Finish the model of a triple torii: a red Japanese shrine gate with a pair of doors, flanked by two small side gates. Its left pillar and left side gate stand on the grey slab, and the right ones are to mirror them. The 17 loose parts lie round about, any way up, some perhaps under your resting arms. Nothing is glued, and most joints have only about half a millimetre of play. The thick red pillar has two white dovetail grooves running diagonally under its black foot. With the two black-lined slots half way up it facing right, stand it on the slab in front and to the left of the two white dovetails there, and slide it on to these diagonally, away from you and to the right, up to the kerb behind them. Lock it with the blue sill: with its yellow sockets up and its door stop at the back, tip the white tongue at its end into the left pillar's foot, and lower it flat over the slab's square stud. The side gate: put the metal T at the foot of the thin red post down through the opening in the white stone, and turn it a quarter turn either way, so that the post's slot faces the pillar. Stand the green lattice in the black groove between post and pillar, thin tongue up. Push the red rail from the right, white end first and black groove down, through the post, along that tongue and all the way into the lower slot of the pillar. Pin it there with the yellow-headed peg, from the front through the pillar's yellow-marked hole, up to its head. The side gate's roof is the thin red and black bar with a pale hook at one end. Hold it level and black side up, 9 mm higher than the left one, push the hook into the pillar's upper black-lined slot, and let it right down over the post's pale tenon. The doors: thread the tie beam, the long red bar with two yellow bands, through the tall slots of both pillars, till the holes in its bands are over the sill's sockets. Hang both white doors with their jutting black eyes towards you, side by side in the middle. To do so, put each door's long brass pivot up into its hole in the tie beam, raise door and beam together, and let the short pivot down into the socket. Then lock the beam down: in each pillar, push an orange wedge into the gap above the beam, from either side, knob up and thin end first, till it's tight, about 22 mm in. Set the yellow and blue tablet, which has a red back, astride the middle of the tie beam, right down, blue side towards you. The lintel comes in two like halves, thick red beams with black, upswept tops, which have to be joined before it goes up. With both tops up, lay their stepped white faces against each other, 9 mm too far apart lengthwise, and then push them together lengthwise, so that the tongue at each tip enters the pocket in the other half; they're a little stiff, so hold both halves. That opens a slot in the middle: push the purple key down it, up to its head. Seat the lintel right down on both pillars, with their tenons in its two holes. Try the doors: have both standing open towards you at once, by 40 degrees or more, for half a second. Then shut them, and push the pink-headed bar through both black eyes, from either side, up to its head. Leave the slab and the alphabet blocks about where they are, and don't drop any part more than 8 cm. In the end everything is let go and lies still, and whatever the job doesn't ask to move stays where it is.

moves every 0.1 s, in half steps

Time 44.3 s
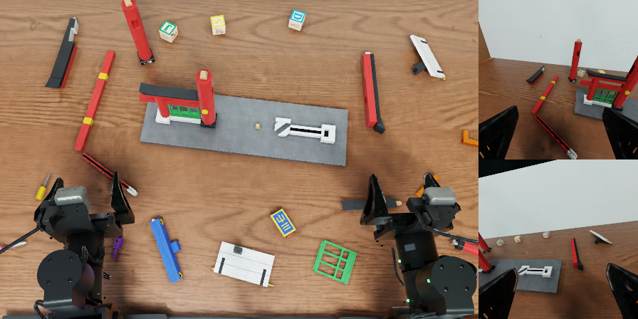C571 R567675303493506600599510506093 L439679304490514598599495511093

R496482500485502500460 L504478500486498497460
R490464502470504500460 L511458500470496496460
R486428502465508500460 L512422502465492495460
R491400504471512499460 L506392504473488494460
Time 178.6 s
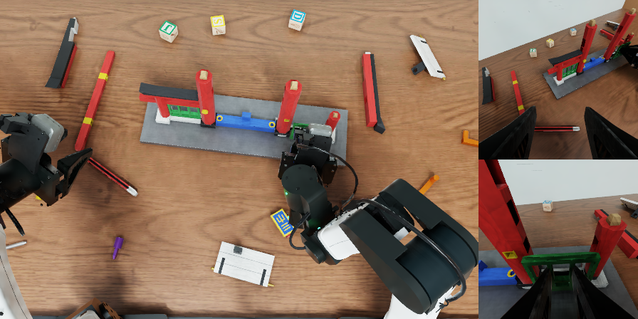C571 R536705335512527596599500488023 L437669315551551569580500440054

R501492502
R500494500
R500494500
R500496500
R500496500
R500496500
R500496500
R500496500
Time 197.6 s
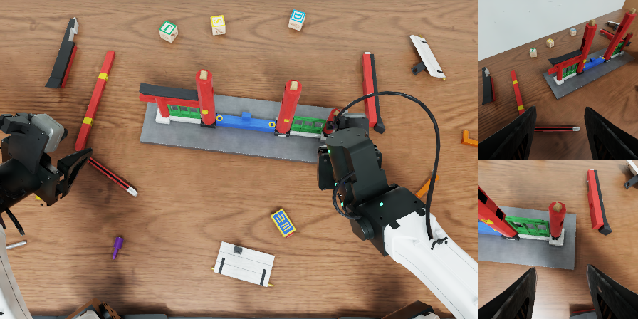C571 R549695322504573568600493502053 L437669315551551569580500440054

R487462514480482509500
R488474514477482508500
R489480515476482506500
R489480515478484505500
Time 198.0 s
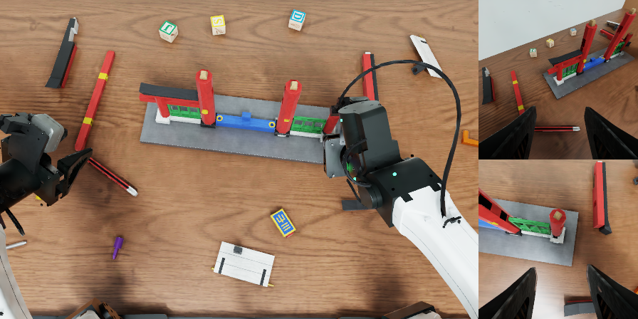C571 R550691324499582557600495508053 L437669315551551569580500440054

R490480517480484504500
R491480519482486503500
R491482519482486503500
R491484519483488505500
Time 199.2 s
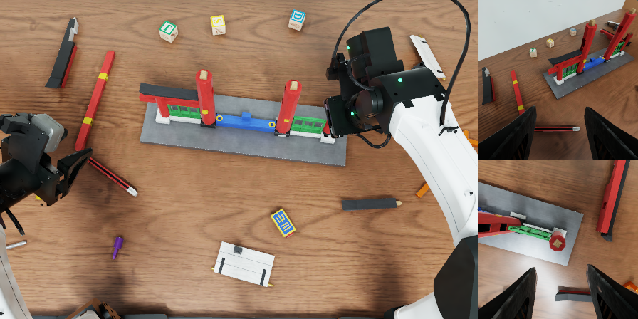C571 R550689334495595530598498521053 L437669315551551569580500440054

R492494517491494504500
R492494517493494503500
R492496517493494503500
R493496509495496504500
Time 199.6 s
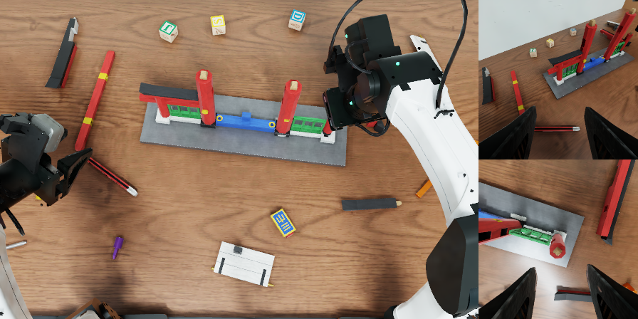C571 R550689337495596526597499523053 L437669315551551569580500440054

R493496505498498505500
R494496501
R494494501
R494494501
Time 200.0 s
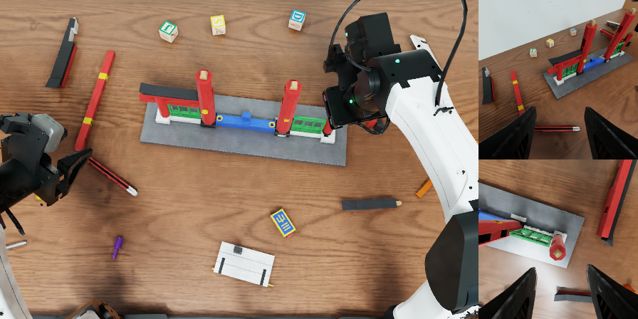C571 R550688337495596526597499523053 L437669315551551569580500440054

R494494501
R496496500
hold
hold
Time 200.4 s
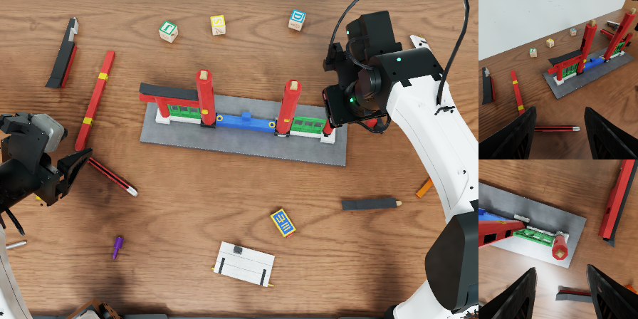C571 R549688337493596525597501523053 L437669315551551569580500440054

hold
hold
R498514505499498498500
R493526509501498497500
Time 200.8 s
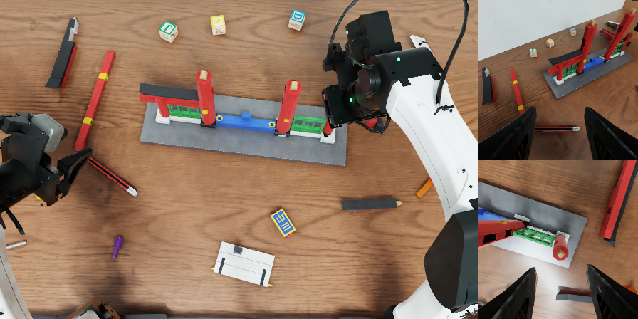C571 R549689338493597525597501524053 L437669315551551569580500440054

R492536512
R492538508
R497542499
R501542491494500496500
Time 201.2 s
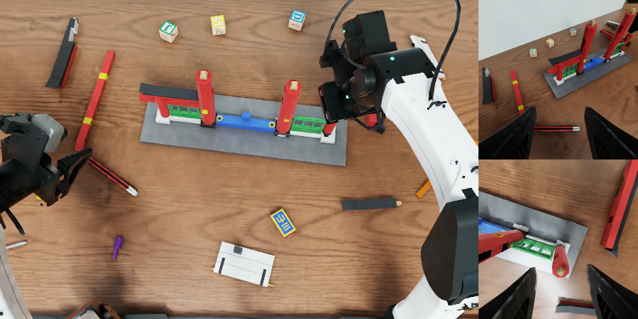C571 R548692341492596528597501524053 L437669315551551569580500440054

R502542488494500496500
R500538489496500495500
R500538489496500495500
R502534488494500496500
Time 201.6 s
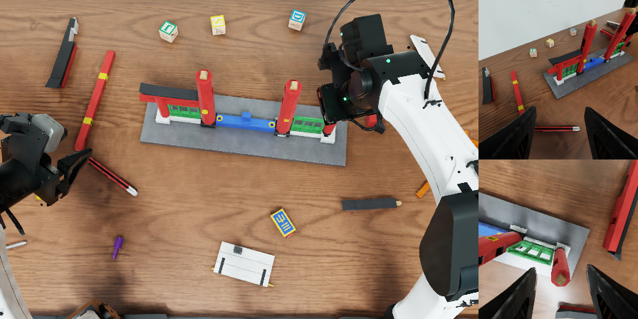C571 R548694342492596528597501524053 L437669315551551569580500440054

R499534487494500496500
R500534489496500495500
R502532488
R500528485494500496500
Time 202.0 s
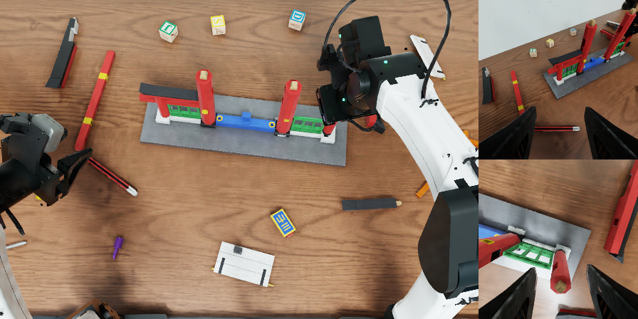C571 R548696343492596528597501524053 L437669315551551569580500440054

R500524485494500496500
R500522485496500495500
R501522487
R500522485
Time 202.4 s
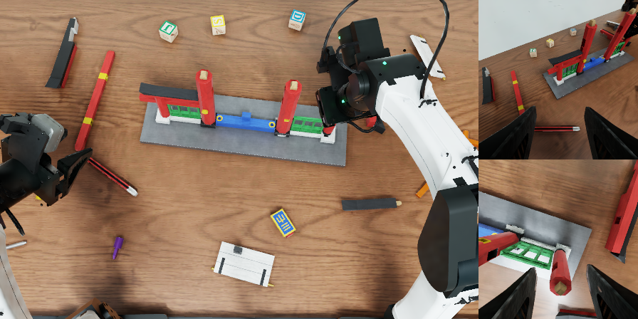C571 R548697342493596526597501524053 L437669315551551569580500440054

R499516487
R497508493
hold
hold
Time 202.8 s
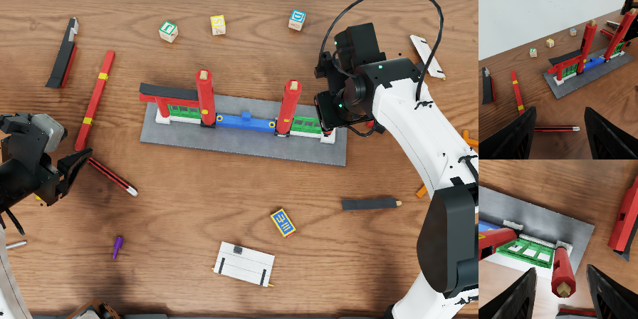C571 R548699341494597525597500524053 L437669315551551569580500440054

hold
hold
hold
hold
R500498500501500502460
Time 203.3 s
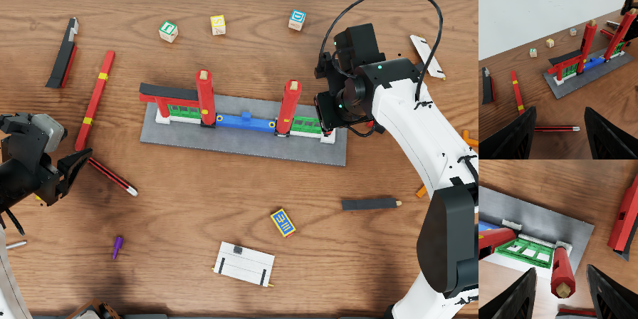C571 R548699341494597525597500524043 L437669315551551569580500440054

R500498500501500502460
R500498500501500502476
R500496500501500502489
R500496500501500502489
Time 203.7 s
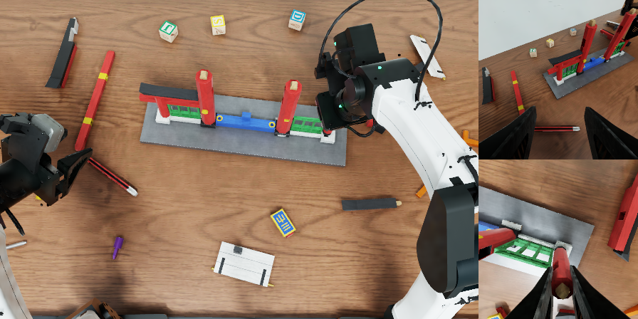C571 R548699341494597525597500524019 L437669315551551569580500440054

R500496500501500502489
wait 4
R502498499498492501490
R503500497498482501490
R498500496498474501490
R498500494498468501490
R499500494498466501490
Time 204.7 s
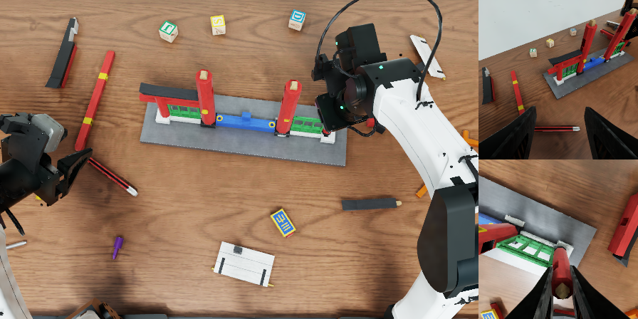C571 R548699340492597525594499534019 L437669315551551569580500440054

R499500494498464501490
R499500494496464500490
R499500494496464500490
R500498500498464501490
